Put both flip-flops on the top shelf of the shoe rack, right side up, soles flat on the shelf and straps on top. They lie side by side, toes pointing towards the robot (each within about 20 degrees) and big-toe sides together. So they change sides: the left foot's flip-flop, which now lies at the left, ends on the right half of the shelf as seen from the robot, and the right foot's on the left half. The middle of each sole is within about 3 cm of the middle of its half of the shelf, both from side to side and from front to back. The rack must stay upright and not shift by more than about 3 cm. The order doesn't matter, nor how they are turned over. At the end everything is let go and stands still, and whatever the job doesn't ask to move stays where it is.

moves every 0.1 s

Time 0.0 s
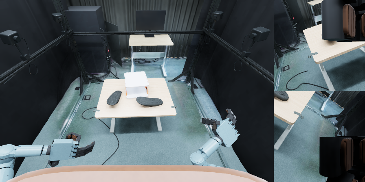C543 R613657351478570568403491477145e604627255 L404678324464546581593512535147e391631242 E500543

B505502499
R498499500 L497498503 B510503496
R498499500 L497498503 B514505494
L498499503 B517506494
L498499503 B518506493
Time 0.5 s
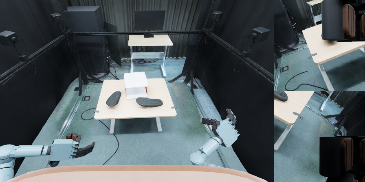C543 R614657350478570568403491478145e604626254 L405678326465546581593512534147e391631244 E500543

L498498502 B518506492
L499499501 B518506493
B518507492
B518507492
B518507492
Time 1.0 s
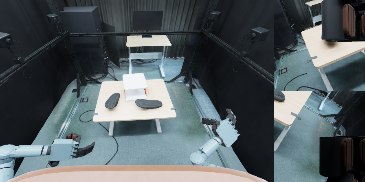C544 R615659350478570568403491478145e605628254 L406679326465546581593512534147e392633244 E500543

B518506492
B517506493
B517506493
B517507492
B518507492
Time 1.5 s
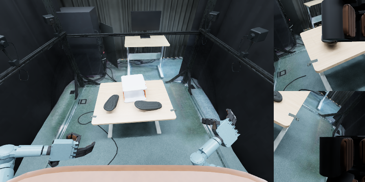C542 R614655350479570568403491479145e604624254 L405675328466546582594512533147e390628246 E500543

B518507492
B518506492
B518506492
B518506492
B518507493
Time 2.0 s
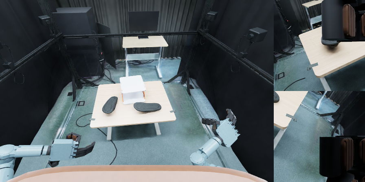C543 R612660346479570568403491479145e602630250 L403681322465546582594512533147e389634241 E500543

B518507493
B518507492
B518506492
B517506492
B517506492
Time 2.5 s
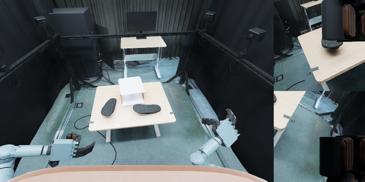C542 R612656352479570568403491479145e602625256 L404677329465546582594512533147e388630247 E500543

B517507492
B518507493
B518507492
B518506492
B518506492
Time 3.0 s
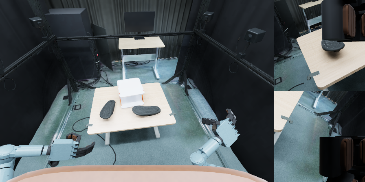C542 R614656352479570568403491479145e604625256 L405677329465546582594512533147e390630247 E500543

B518506492
B518507492
B518507493
B518507493
B517507492
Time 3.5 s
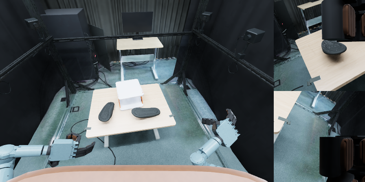C543 R615660352479570568403491479145e605629256 L406680328465546582594512533147e391633247 E500543

B517506492
B517506492
B518506492
B518507492
B518507492
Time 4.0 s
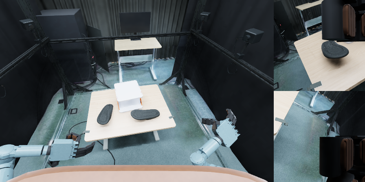C543 R612656350479570568403491478145e602626254 L403677327465546582594512533147e389630245 E500543

B518507492
B518507492
B518506493
B518506493
B517506493
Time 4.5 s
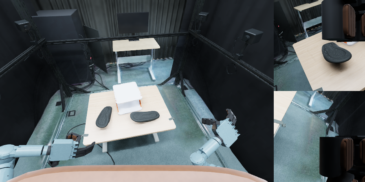C543 R614654352479570568403491478145e604624255 L406675328465546582594512533147e391628246 E500543

B517507492
B517507492
B518507492
B518507492
B518506492
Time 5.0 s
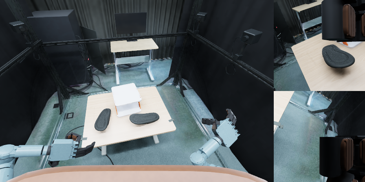C542 R616657353479570568403491478144e606626257 L407677329465546582593512533147e393630247 E500543

B518506492
B517506492
B517507492
B517507493
B518507493
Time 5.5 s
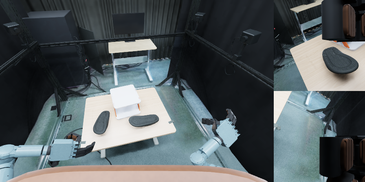C543 R612656351478570568403491478144e603625254 L404676325464546581593512534147e390630243 E500543

B518507492
B518507492
B518507492
B518506492
B518506493
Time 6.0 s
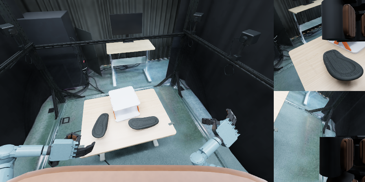C543 R612651350478570568403491478144e603620254 L404671325465546581593512534147e389625244 E500543

B517506492
B517507492
B517507492
B518507492
B518507493
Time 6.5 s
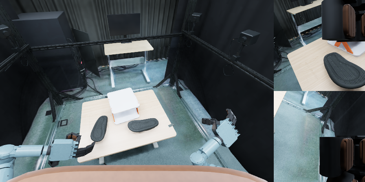C543 R611657348478570568403491477144e602626252 L402678322464546581593512534147e388631240 E500543

B518506492
B518506492
B517506492
B517507492
B517507493
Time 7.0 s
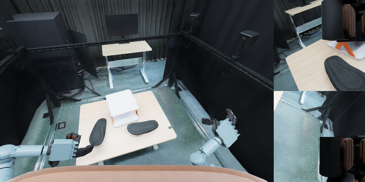C543 R611656351479570568403491479144e601625255 L403676328465546582594512533147e388629246 E500543

B518507492
B518507492
B518507492
B518507492
B517506492
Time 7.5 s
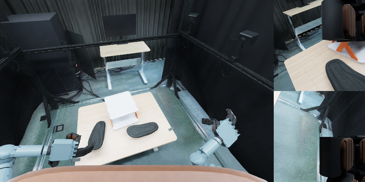C543 R614656352479570568403491478144e604626256 L405677328465546582593512533147e391630246 E500543

B517506493
B517506493
B518507492
B518507492
B518507492
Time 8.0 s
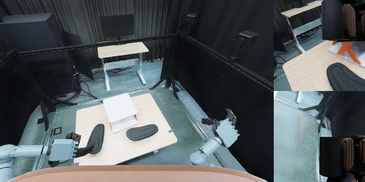C543 R613655350479570568403491478144e603625254 L404676327465546582594512533147e390629245 E500543

B518507492
B517507492
B517507492
B517507493
B517506493
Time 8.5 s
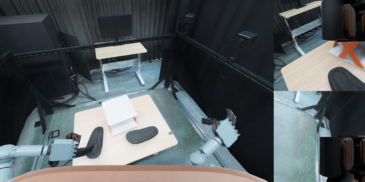C543 R611661350479570568403491478144e601631254 L402682326465546582593512534147e388635244 E500543

B518506492
B518506492
B518506492
B518506492
B518506492
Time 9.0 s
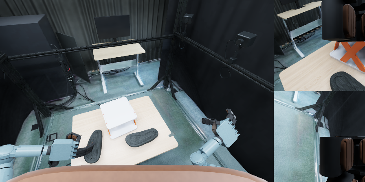C543 R614655352479570568403491478144e604624256 L405675328465546582594512533147e390629246 E500543

B517506492
B517506492
B517506493
B518506493
B518506492
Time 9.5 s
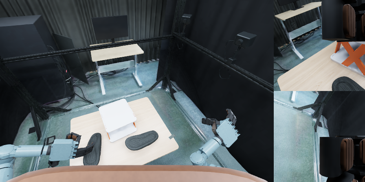C543 R615656351479570568403491478144e605625255 L406676327465546582593512533147e391630245 E500543

B518506492
B518506492
B518506492
B518506492
B518506492
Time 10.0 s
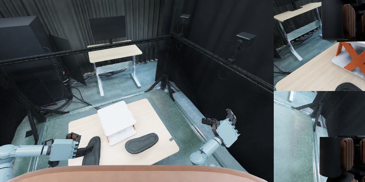C543 R617657348478570568403491478144e607626252 L408677323465546581593512534147e394630241 E500543

B518505493
B513504495
B508502497
hold
hold
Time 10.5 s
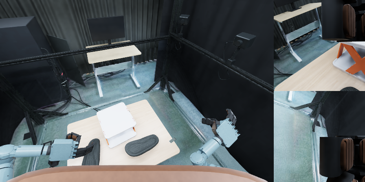C543 R614655352478570568403491478144e605624255 L405675326464546581593512534147e391628244 E500543

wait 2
R495499503500498500500e500500501
R480496512501492498500e499499503
R460492522502483496500e498498506
R441490528502476495500e499497509
R424491528502471493500e497496512
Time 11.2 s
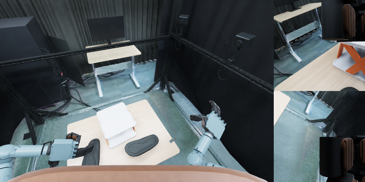C543 R592652361463570561414498449144e604623258 L405675326464546581593512534147e391628244 E500543

R409494522501466489500e496495514
R399501511499463486500e497494514
R396512498497461483500e496494515
R401524483496461480500e496493515
R413536470495462477500e496493515
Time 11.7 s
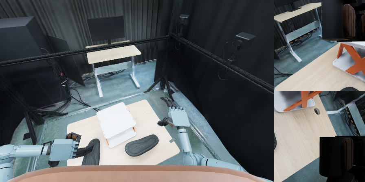C543 R536659360456587523474512404144e601620266 L405675326464546581593512534147e391628244 E500543

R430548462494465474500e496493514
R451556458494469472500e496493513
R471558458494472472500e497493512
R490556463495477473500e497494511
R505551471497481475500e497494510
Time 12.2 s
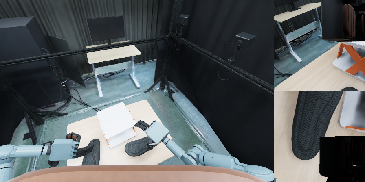C543 R517690338501600498532498405144e599616273 L405675326464546581593512534147e391628244 E500543

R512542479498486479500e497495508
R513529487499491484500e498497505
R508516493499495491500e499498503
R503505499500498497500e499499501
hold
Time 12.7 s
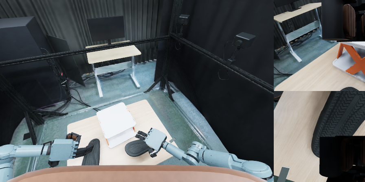C543 R522701332522598498542489410144e599615275 L405675326464546581593512534147e391628244 E500543

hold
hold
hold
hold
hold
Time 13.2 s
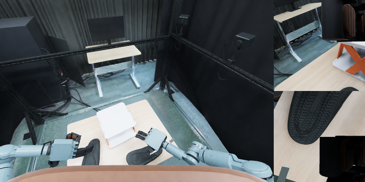C543 R522701332522598498542489410144e598615275 L405675326464546581593512534147e391628244 E500543

hold
hold
R500505497499502500500
R499508494499504500500
R498505495
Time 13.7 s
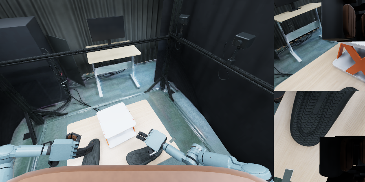C543 R522703331522597496539488409144e597616273 L405675326464546581593512534147e391628244 E500543

R498505496500503500500
R499507496500504499500
R498506494499503500500
R498505495499503500495
R499506496499503499495
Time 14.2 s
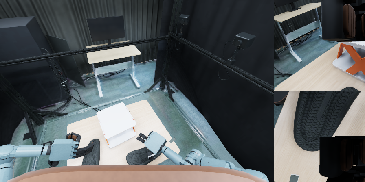C543 R522706329523597495534487407140e594618270 L405675326464546581593512534147e391628244 E500543

R498505496
R499504497500502500500
R499504497
R499504496500502500500
R499503498
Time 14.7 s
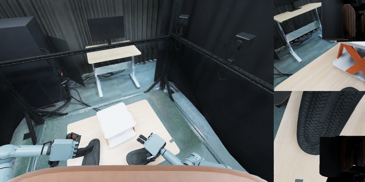C543 R521708328523597494530487406138e590619267 L405675326464546581593512534147e391628244 E500543

R499503497499502500500
R499503498
R499503498
R500502499
R500501499500501500495
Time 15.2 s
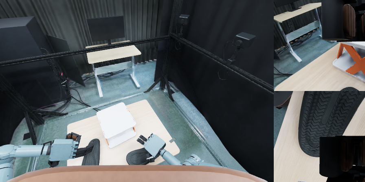C543 R521710327523597493528486405136e588619266 L405675326464546581593512534147e391628244 E500543

R499502499500502500495
R499502498
R499502498
R499502498500501499500
R500501498
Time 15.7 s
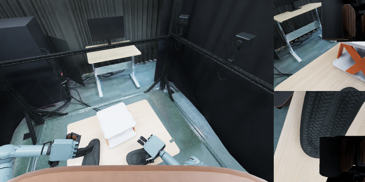C543 R521711326524597493526486404133e586620264 L405675326464546581593512534147e391628244 E500543

R499501498
R500502499500501500500
R500502499
R498502499499501500500
R499502499
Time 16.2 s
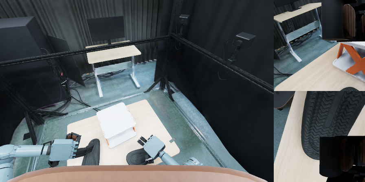C543 R521712326524597491524486404133e583620263 L405675326464546581593512534147e391628244 E500543

hold
hold
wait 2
R500505500
R499510499
R498510500
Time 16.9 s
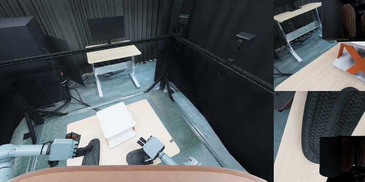C543 R520714325523597491524485404133e578619261 L405674326464546581593512534147e391629244 E500543

R499513499
R501512500
R500511500
R500511500 L500497500
R500511500 L499496500
